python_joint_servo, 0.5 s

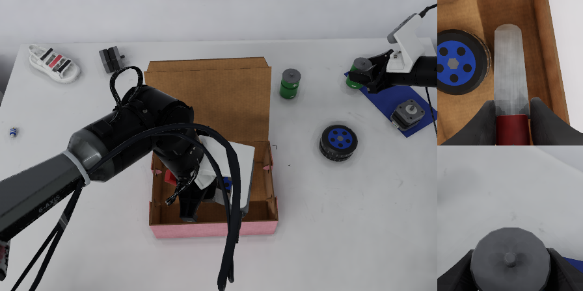R joints -16 139 -102 68 55 -100, 560 -286 48, 52 62 -59, 71 -69 -9, 38. L joints -41 99 -77 -12 64 61, 253 33 125, 1 -22 -97, -99 13 -4, 21. Camera 5 1 706, 49 2 -87, 1 -100 -2
right.servo_j([-0.271, 2.427, -1.788, 1.182, 0.954, -1.749])
right.gripper.move(0.038)
left.servo_j([-0.712, 1.724, -1.341, -0.213, 1.109, 1.059])
left.gripper.move(0.021)

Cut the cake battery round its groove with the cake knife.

right.servo_j([-0.279, 2.426, -1.861, 1.171, 0.925, -1.755])
right.gripper.move(0.000)
left.servo_j([-0.711, 1.724, -1.341, -0.213, 1.109, 1.059])
left.gripper.move(0.000)
